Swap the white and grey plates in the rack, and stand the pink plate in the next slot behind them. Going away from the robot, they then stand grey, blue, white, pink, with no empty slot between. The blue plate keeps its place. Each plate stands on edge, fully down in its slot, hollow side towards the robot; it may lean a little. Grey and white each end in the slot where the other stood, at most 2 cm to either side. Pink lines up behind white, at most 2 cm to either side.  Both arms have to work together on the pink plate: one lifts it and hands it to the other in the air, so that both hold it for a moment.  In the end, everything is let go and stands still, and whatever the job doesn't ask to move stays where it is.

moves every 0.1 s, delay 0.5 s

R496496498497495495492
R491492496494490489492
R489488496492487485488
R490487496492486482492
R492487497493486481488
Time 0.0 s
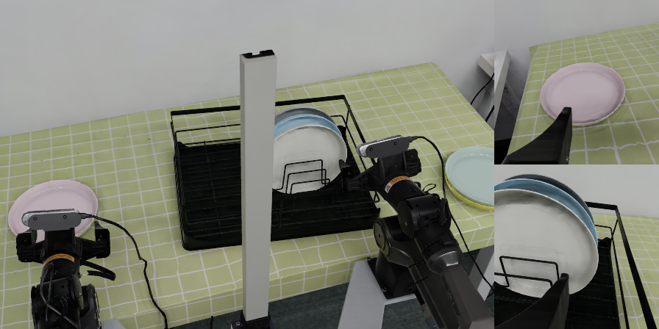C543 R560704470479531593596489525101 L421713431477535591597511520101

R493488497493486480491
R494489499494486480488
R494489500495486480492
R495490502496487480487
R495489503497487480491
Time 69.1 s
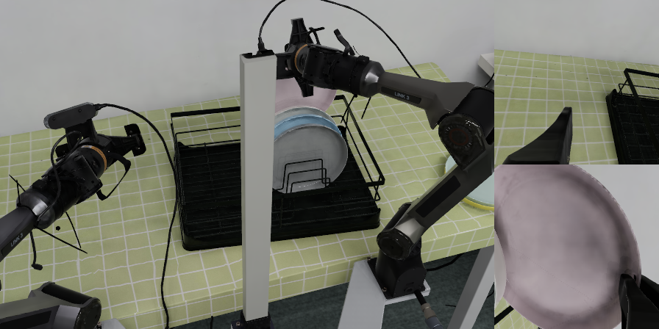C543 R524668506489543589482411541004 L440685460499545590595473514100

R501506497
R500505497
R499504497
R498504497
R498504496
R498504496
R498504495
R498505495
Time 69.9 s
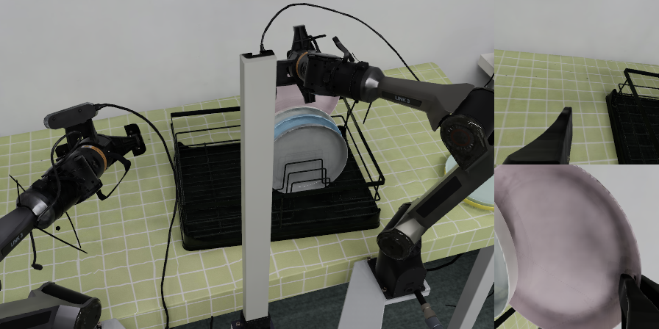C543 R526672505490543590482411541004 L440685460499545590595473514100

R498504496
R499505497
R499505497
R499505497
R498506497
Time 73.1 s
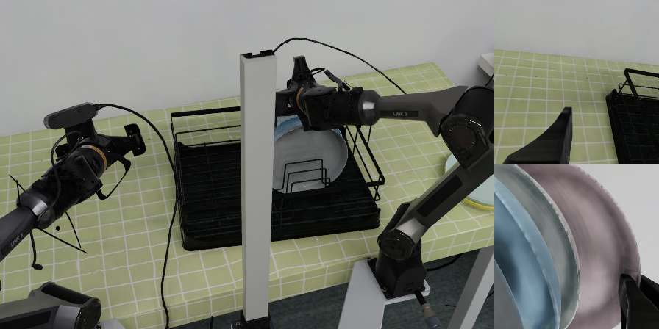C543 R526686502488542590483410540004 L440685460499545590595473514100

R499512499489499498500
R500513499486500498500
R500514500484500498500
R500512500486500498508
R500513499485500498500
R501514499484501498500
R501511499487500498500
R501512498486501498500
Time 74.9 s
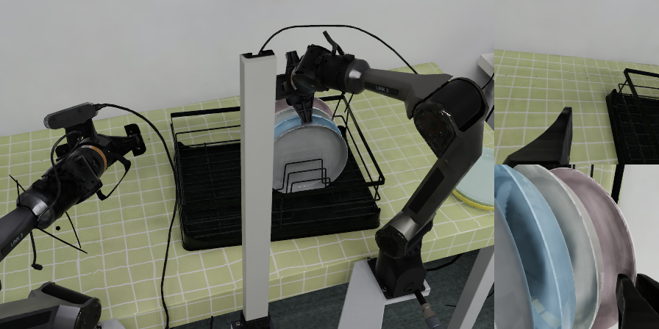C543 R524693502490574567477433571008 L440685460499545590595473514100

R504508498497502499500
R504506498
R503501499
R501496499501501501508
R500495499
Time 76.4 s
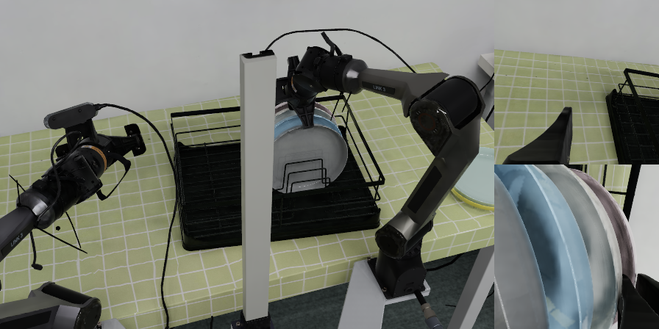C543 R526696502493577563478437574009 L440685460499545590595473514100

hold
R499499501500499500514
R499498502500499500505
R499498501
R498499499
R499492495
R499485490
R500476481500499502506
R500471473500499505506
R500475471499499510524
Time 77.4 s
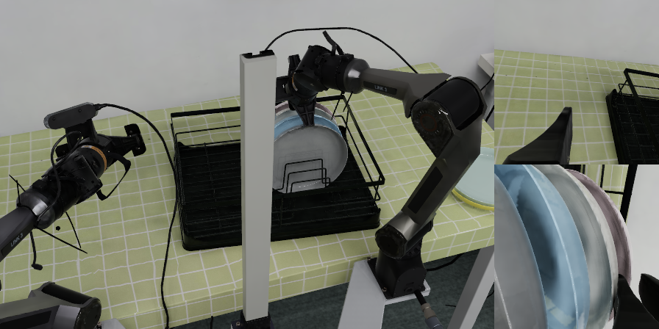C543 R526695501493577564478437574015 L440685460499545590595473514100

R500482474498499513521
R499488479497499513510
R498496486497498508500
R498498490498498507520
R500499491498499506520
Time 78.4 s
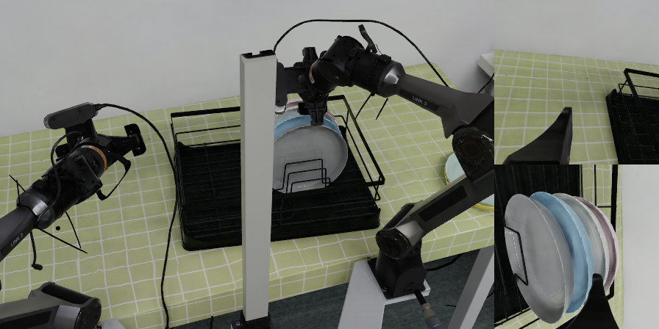C543 R527682486479576561490436577059 L440685460499545590595473514100

R497498498500499505500
R497499500500499503500
R497500502
R497500503
R498500503
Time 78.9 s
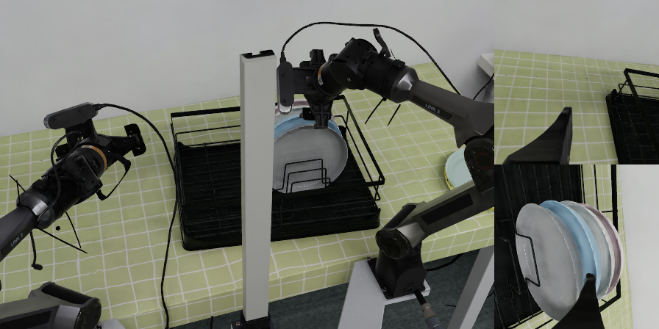C543 R528681482473575560496437577060 L440685460499545590595473514100

R497500503
R498500503
R498501502
hold
hold
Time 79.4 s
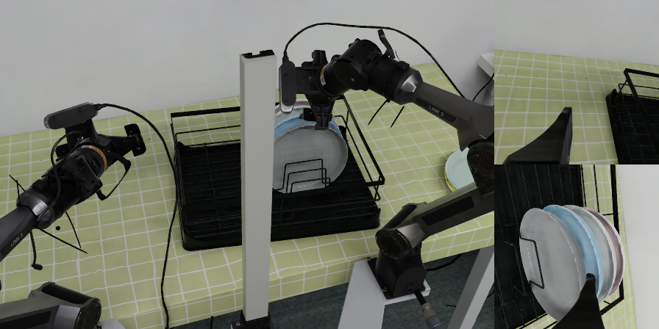C543 R528680482472575560497437578060 L440685460499545590595473514100

hold
hold
hold
hold
hold
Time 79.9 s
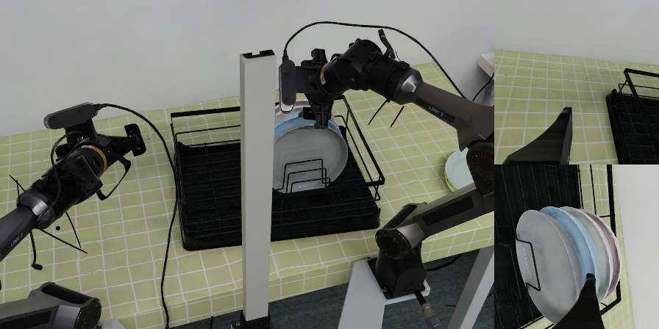C543 R527680483471574560497436577060 L440685460499545590595473514100

hold
hold
hold
hold
hold
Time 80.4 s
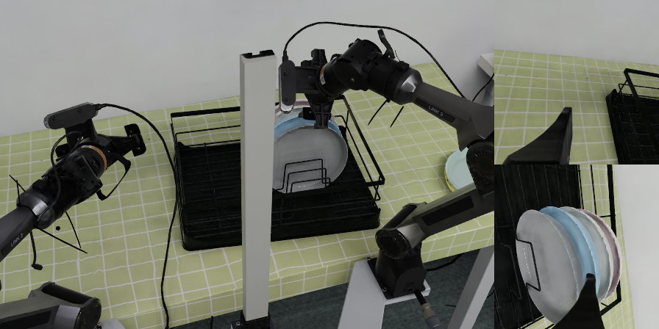C543 R527680483471574560497436577060 L440685460499545590595473514100

hold
hold
hold
hold
hold
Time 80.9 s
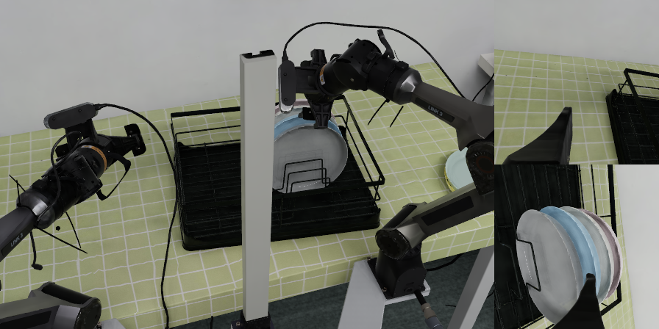C543 R527680483471575560497437577060 L440685460499545590595473514100

done
